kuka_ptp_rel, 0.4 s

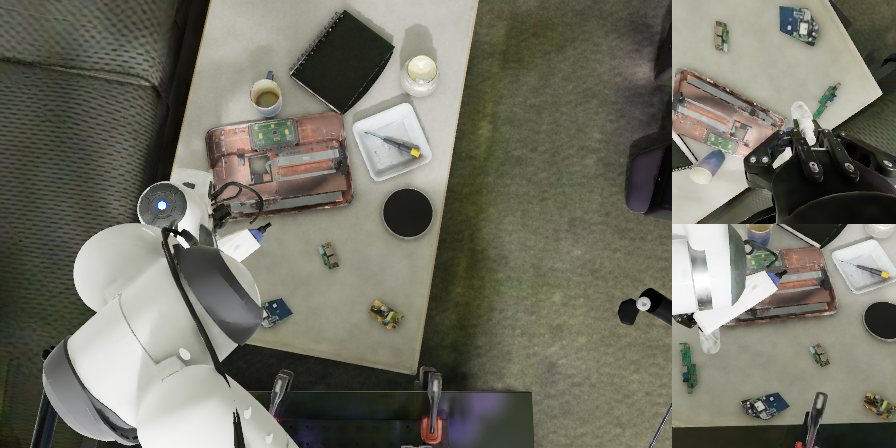R joints 38 65 -3 -109 27 175 -27, 444 266 100, 0 -1 -100, -58 81 -1, 28. Camera 265 20 1470, 15 0 -99, 0 -100 0

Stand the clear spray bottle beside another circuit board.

PTP_REL {A1 -0.02, A2 -0.01, A3 0.01, A4 -0.03, A5 -0.01, A6 0.02, A7 -0.08}
GRIP(0.2)
